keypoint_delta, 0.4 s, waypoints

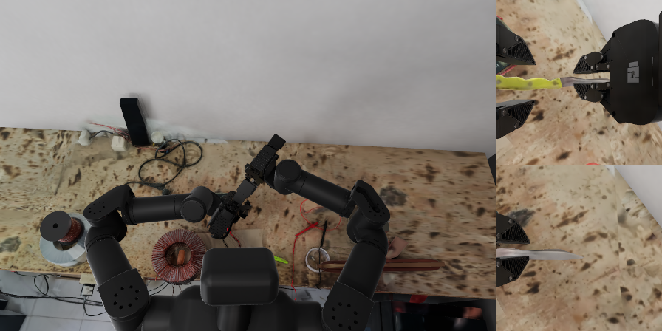R 28 1108 517, -13 97 19, 81 21 -54, 16. L -22 1092 434, 19 79 58, 81 21 -55, 45. Camera 1282, 0 89 47, 100 -1 0

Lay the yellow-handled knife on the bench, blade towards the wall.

R499499500514504491488497509 L506525518461492522534511473
